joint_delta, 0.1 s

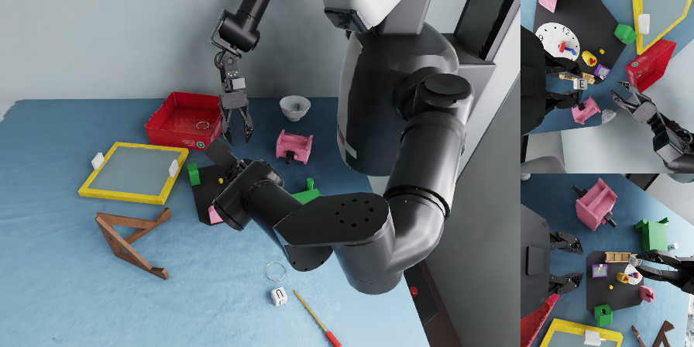R joints -134 -39 158 -113 -58 1 37, 376 -153 67, -12 39 -91, 96 29 0, 44. L joints 95 118 76 -119 104 31 -13, 325 6 84, -4 -83 -55, -71 -36 60, 28. Camera 315 703 724, -1 -73 -68, -100 1 0

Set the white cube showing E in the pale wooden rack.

R500500500500500500500501 L496518501468456488551472
